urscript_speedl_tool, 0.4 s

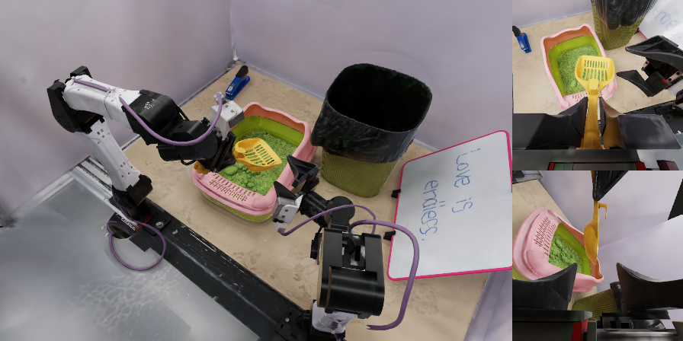R 65 724 582, -76 -13 64, 34 -92 22, 78. L -65 669 590, 65 53 54, 63 2 -78, 24. Camera 938, 0 78 63, 100 0 0

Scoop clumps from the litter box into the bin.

speedl(in_tool([0.017, -0.056, -0.040, 0.53, -0.38, -0.18]), a=5) # right
rq_move(31) # right
speedl(in_tool([-0.005, -0.057, 0.046, 0.13, -0.64, -0.26]), a=5) # left
rq_move(254) # left
